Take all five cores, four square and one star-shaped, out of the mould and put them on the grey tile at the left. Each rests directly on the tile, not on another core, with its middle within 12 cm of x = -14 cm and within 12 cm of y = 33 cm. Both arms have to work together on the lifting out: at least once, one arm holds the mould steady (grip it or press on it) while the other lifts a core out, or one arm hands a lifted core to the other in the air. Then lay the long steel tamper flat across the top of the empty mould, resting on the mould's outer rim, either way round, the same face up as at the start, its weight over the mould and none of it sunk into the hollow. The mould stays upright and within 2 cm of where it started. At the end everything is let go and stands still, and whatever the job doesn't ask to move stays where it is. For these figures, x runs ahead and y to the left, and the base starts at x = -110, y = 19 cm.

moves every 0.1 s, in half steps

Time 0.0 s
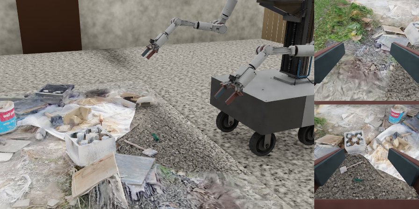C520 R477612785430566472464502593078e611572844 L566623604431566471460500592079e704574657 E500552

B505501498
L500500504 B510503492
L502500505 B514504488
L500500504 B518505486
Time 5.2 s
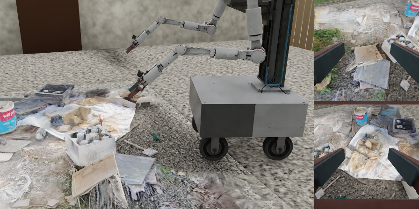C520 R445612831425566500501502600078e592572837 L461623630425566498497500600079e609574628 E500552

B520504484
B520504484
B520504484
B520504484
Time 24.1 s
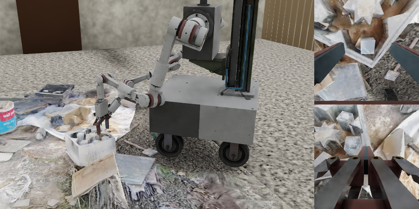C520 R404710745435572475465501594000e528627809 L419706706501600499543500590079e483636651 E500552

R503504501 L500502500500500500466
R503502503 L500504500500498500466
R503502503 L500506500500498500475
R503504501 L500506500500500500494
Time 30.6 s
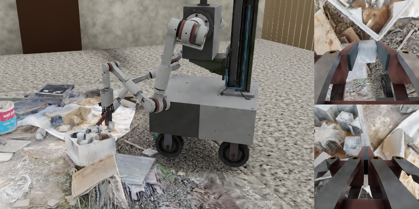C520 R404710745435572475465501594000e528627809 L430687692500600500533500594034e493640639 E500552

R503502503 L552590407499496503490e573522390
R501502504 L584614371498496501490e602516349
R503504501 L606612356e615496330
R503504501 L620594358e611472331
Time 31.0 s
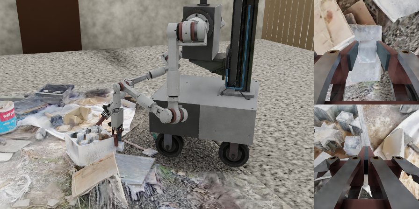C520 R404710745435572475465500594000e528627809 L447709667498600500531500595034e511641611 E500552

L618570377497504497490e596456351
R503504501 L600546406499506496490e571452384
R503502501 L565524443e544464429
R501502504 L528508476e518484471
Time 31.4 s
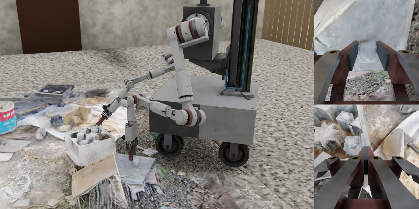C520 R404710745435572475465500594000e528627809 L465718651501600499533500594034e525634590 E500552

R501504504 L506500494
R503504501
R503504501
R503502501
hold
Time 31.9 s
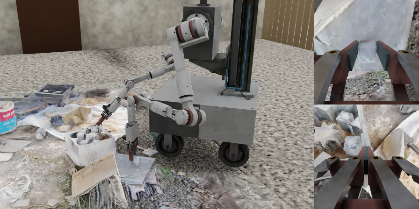C520 R404710745435572475465500594000e528627809 L465718650501600500533500594034e526633589 E500552

R503504501
R501504504
R503504501
R503504501 L500512500
R503504503 L499524503
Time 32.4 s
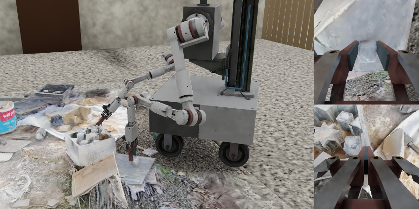C520 R404710745435572475465500594000e528627809 L465719650500600500533500595034e526633589 E500552

R503502503 L500520500
L500508500500502500514
R501504502 L502502499500502500511
R501504502 L502502499500500500510
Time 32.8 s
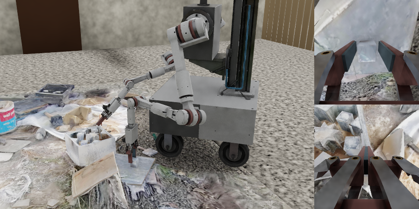C520 R404710745435572475465500594000e528627809 L465721650500600500533500594042e526634589 E500552

L500500500
R503502503
R503504503
R503504501
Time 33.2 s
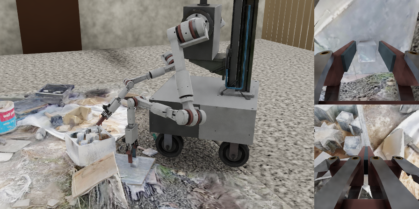C520 R404710745435572475465500594000e528627809 L465721650500600500533500594043e525634590 E500552

L500468500
R503504501 L500436500
R503504501 L482416521497500484535
R501502504 L462408540496500468535
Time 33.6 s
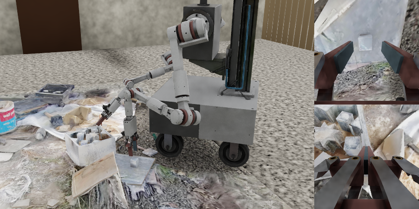C520 R404710745435572475465500593000e528627809 L465708652511599497533499594062e517634593 E500552

L432414562496500468524
R503504501 L424430571496500468506
R503504501 L448460548499500484500
R503504501 L478484518
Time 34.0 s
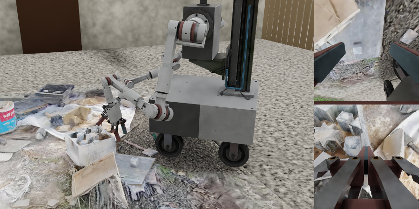C520 R404710745435572475465501594000e528627809 L452696663526596496532495595077e493634608 E500552

R503504503
R503502503
R501502504
R501504502
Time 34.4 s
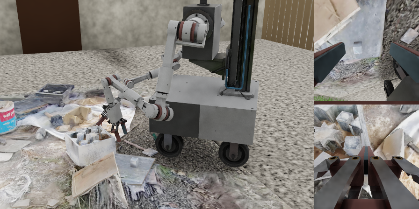C520 R404710745435572475465500594000e528627809 L453696663527596496532495595077e493634608 E500552

R503504501
R503504503
R503504501
L492504507e496500508
R503502503 L468514525503500503500e485502526
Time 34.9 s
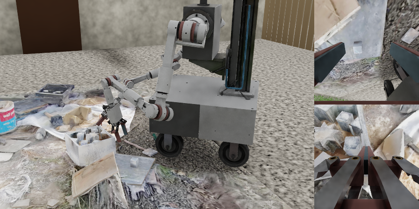C520 R404710745435572475465500594000e528627809 L452697663527596495532495595077e492634610 E500552

R503502503 L438528550506502506500e476506550
R503504501 L413536575508502510500e464504575
L398538592508504512500e455500593
L389534606507508515500e448494605
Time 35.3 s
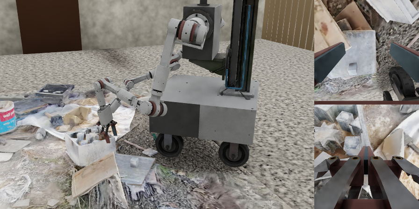C520 R404710745435572475465500594000e528627809 L433705679519598500535493593077e485635625 E500552

R501504504 L387528613506512517500e447484614
L393520615503516516500e448476616
L402512612503518516500e451466613
R503502501 L414502604501520515500e458464602
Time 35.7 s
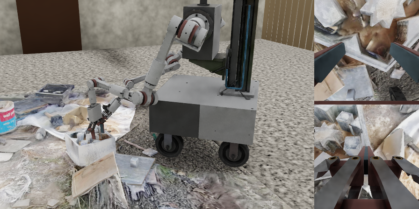C520 R404710745435572475465501594000e528627809 L411710701507600500547496588077e475630648 E500552

R503502501 L432496588500518513500e466464589
R503504501 L451492569499516511500e477470564
R501504504 L474492542500510506500e487480538
R503504503 L490496516e494492515
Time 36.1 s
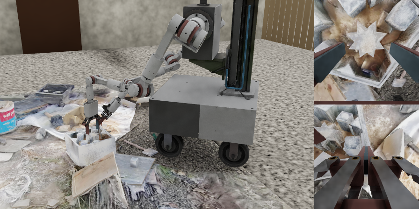C520 R404710745435572475465500594000e528627809 L403710713501600500556500583077e470625660 E500552

R503502501 L497498503
hold
R501504504
R501504504
R503504501
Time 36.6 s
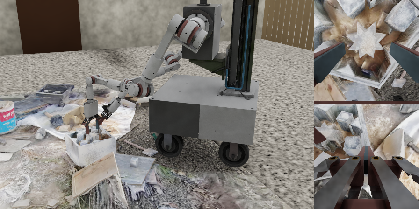C520 R404710745435572475465501594000e528627809 L402710713501600500556500583077e470625660 E500552

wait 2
R501502504
R503502503 L498502501
R503504501 L496506501
R501504502 L496508501500502500500
L494508502
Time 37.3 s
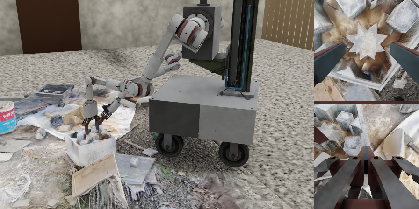C520 R404710745435572475465501594000e528627809 L402711713501600500556500583077e469624660 E500552

R503502503 L496506501
R503504503 L498506501
R503504503 L500508500
L500510500
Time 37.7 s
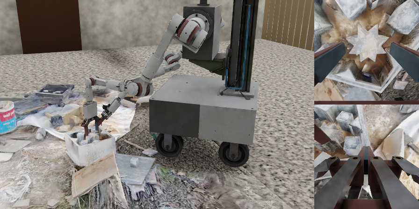C520 R404710745435572475465500594000e528627809 L401712713501600500556500583077e469624661 E500552

R501504502 L500510500
R501504502 L500508500
R503504501
R503502503
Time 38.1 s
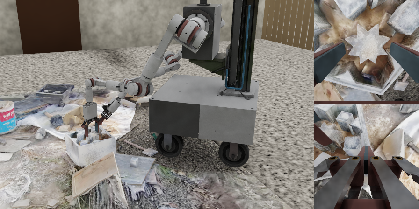C520 R404710745435572475465500594000e528627809 L401714713501600500556500583077e469624661 E500552

R503502503
R503504501
R503504501
R503504501
R501504502
R501502504
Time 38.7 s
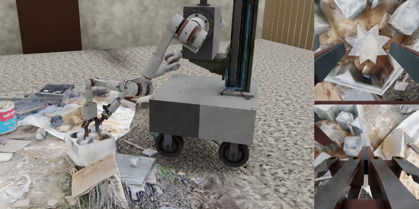C520 R404710745435572475465500594000e528627809 L401714713501600500556500583077e469624661 E500552

R503504503
R503504501
L502502499
R503502503 L500504500
R503502503 L500514500
R503504501 L500524500
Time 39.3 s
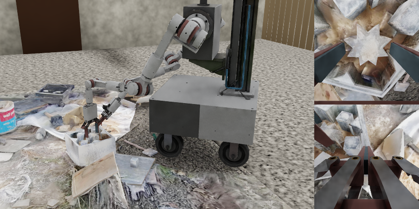C520 R404710745435572475465500594000e528627809 L401716713501600500556500583077e469624662 E500552

R503504501 L502528499
R503504501 L502522499
R501504502 L502510499500500500460
R501502502 L500502500500500500460
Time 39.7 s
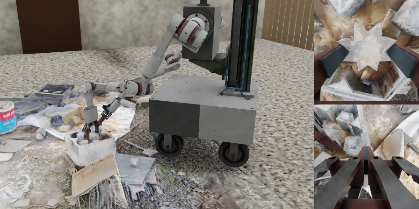C520 R404710745435572475465500594000e528627809 L401719713501600500556499583069e469624662 E500552

R508516510 L500500500498500501460
R504508505 L500500500498500501460
R501504504 L500500500500500500460
R501504504 L500472500
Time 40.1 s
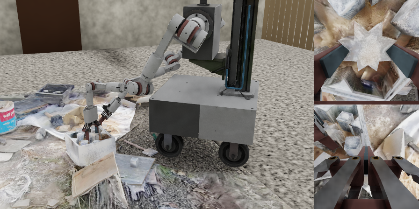C520 R404710745435572475465501594000e528627809 L402718714501600499557500582068e469624662 E500552

R503504503 L500444500
R503502501 L497434503
L498434501
R501504504 L525422492500508500490
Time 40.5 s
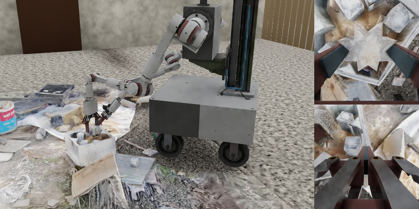C520 R404710745435572475465501594000e528627809 L403704714501600499558500582068e470625660 E500552

R501504504 L549412482500514500490
R503504503 L569422473501516502490
R503504501 L582436467501516502490
R501504502 L587442465500516500490
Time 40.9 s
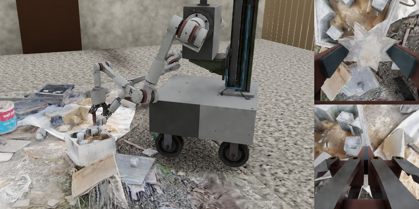C520 R404710745435572475465501594000e528627809 L417688708501600499566500575068e476631651 E500552

R501502504 L588442467500516500490
R503504503 L587442469502518499490
R503504503 L586442468500518500490
R503502503 L588440467501516502490
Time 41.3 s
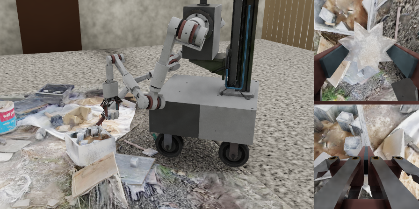C520 R404710745435572475465501594000e528627809 L436675701501600499576500565068e483636644 E500552

R503502501 L589440469501516502490
R501504502 L549466484500508500490
R501504502 L512492498
R503502501
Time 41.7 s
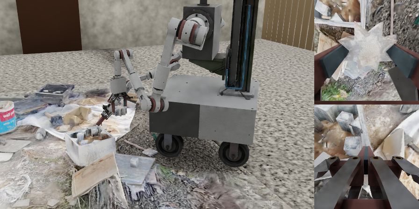C520 R404710745435572475465500594000e528627809 L445670697501600499579500561068e487638641 E500552

R503502503
R501504504
R501504502
R503504501
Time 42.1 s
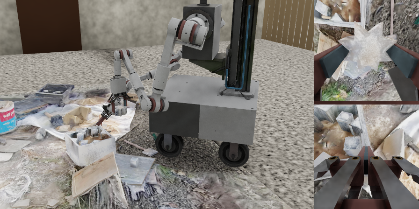C520 R404710745435572475465501594000e528627809 L445670697501600499579500561068e487638641 E500552

R503504503
R503502503
R501502504 L501510491e506504487
R501504502 L508542468501498497490e526510456
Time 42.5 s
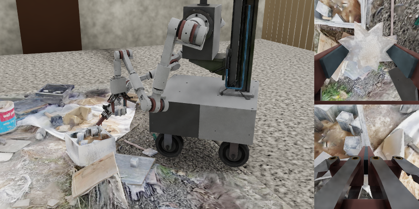C520 R404710745435572475465500594000e528627809 L444671697500600500579500562068e488638638 E500552

R503504501 L518580433502494493490e550516414
R503502503 L532608397501492491490e574516379
R503504503 L540620367500492494490e591504352
R501504504 L550620345499494496490e602486336
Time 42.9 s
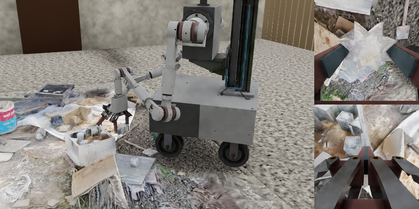C520 R404710745435572475465500594000e528627809 L450693675504600503576495565068e503639614 E500552

L553608329e602462330
R503504501 L555590326496500499490e592440337
R503504501 L549566336495502504490e580424352
R501502502 L543544355495506504490e562418374
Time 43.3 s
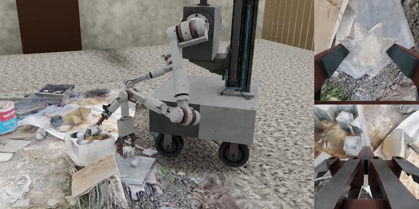C520 R404710745435572475465500594000e528627809 L460710643502600502576497565069e520628583 E500552

R503502501 L537528383495508504490e543422402
R503504503 L524514414495508504490e528436430
R503504501 L515506451496506501490e512460460
L506502481e505484484
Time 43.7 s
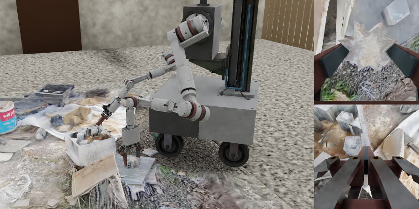C520 R404710745435572475465500594000e528627809 L465713627501600499579500562069e526617569 E500552

R501502504 L503500495
R501502504
R503504501
R503504501
R503504503
R503504501
R503504501
R501502504
R501502504 L501504502
R503504501 L501508502
R503504501 L500510500
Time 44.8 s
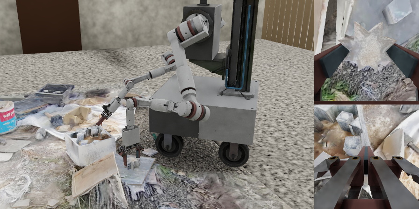C520 R404710745435572475465500594000e528627809 L465714627501600499579500561069e526617569 E500552

R503504501 L499508498
R503504503 L500508500
R501502504 L500508500
R503502501 L500510500
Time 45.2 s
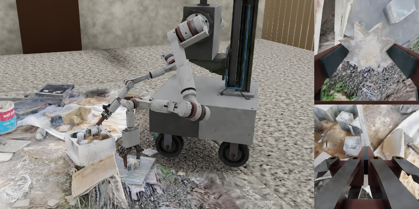C520 R404710745435572475465500594000e528627809 L465716627501600499579500561069e526617570 E500552

R503504501 L500510500
R501504502 L500508500
R503504503 L500508500
R503502503 L500510500
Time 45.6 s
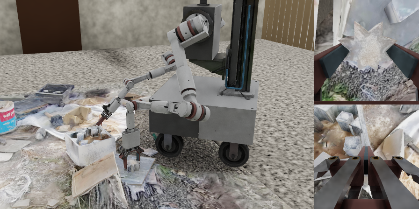C520 R404710745435572475465500594000e528627809 L465718627501600499579500561069e526618570 E500552

R503504501 L500510500
R501504502 L500508500
R503504501 L501508502
R503502503 L500510500
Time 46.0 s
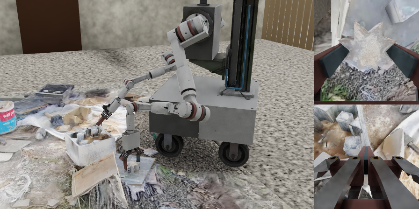C520 R404710745435572475465500594000e528627809 L465720627501600499579500561069e527618571 E500552

R501502504 L500510500
R503504501 L500508500
R503504501 L500508500
R501504504 L500510500e511508507
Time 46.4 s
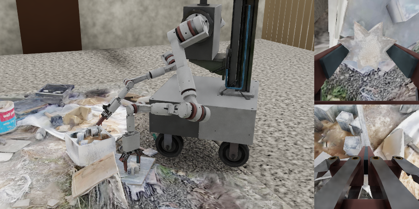C520 R404710745435572475465500594000e528627809 L465722627501600499579500561068e527619572 E500552

R503502501 L500510500e511508507
R503504501 L501508502
R501504502 L500506500
R501502504 L500506500
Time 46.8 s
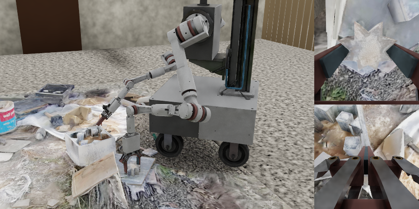C520 R404710745435572475465500594000e528627809 L465723627501600499579500561068e528620573 E500552

R503504503 L500506500
R503504501 L500506500
L500506500
R503502503 L500506500
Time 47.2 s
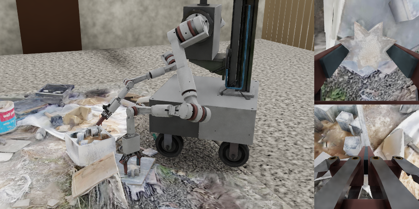C520 R404710745435572475465500594000e528627809 L465725627501600499579500561068e528621573 E500552

R503502503 L501506502
R501504502 L500506500
R501504502 L500506500
L500506500
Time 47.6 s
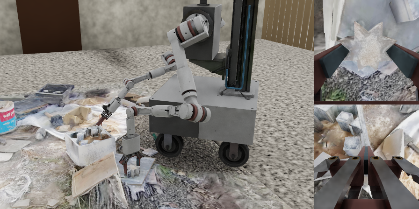C520 R404710745435572475465500594000e528627809 L465725627501600499579500561069e528621573 E500552

R503504501 L500500500
R503504501 L500500500
R503502501 L500500500
R503504503 L502498499
R503504501
R503504501 L502500499500500500514
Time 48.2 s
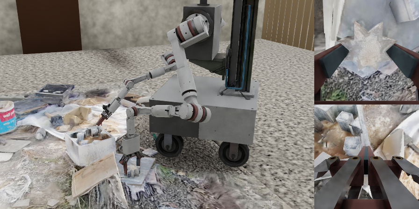C520 R404710745435572475465500594000e528627809 L465725627501600499579500561069e528621573 E500552

R503504503 L500500500500500500511
R503504501 L500500500500500500510
R503502501
R503502503
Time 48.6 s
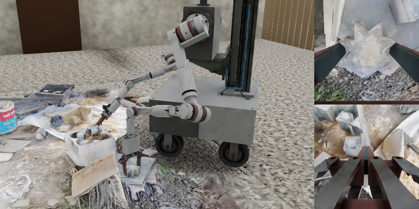C520 R404710745435572475465500593000e528627809 L465725627501600499579500561077e528621573 E500552

R503504501
R501504502
R501504502 L500466500
R503504501 L500430500
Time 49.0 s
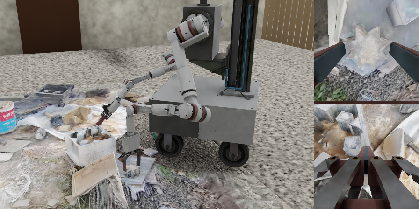C520 R404710745435572475465501594000e528627809 L465720628500600499579500561077e526620573 E500552

R503504503 L479412520501500491480
R503504501 L462408540504500480480
L438418560506500479485
L430430569505500477500
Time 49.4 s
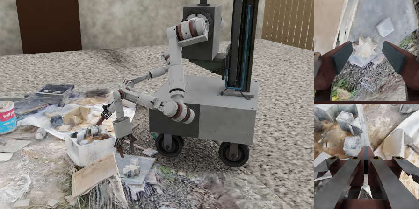C520 R404710745435572475465500594000e528627809 L458703636516599501578487561056e509619576 E500552

R503502503 L426436575505500477500
R503502503 L424434577506500479500
R501504502 L454460547503500491500
R501504502 L480486517
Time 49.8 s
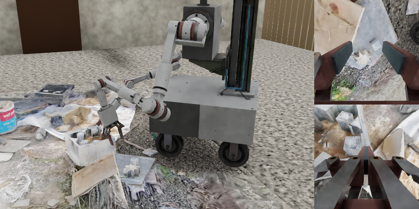C520 R404710745435572475465501594000e528627809 L446693648526596504576477561056e490621587 E500552

R503504503
R503504503
R503504501
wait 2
R501502502
R501502504 L494504506502502499500e496502506
R503504503 L473516526505504503500e486508521
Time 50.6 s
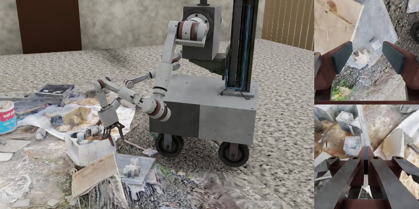C520 R404710745435572475465500594000e528627809 L446694648527596504576476560056e489621589 E500552

R503504501 L443526550510506505500e472514543
R501504502 L418534577515512508500e459518566
R503504501 L398536601517516513500e448518584
R503502501 L385534620518520515500e438512600
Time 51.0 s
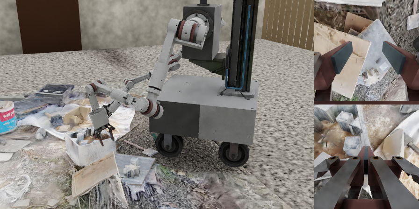C520 R404710745435572475465500594000e528627809 L428702665521597513584476549056e480624603 E500552

R503504503 L377528631518524517500e430502613
R501504504 L373518640515528520500e426490621
R503504501 L378506643512532523500e427476625
R503504501 L386492640510534524500e431464624
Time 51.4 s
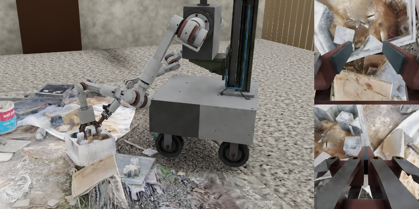C520 R404710745435572475465500594000e528627809 L402706693509598519595486527056e466622627 E500552

L397480630506534523500e437456617
R503502501 L411474615503532522500e449452607
R503502501 L429472597502528518500e460454589
R503504503 L447474570501520515500e471460566
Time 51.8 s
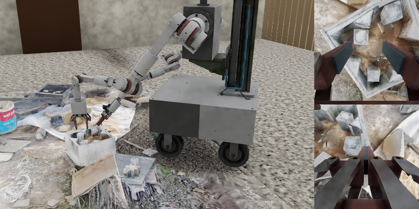C520 R404710745435572475465500594000e528627809 L384702715499598521600500505056e456613647 E500552

R501504504 L469482542499512509500e483476539
R503504501 L488492514e492490515
R503504501 L497496505
hold
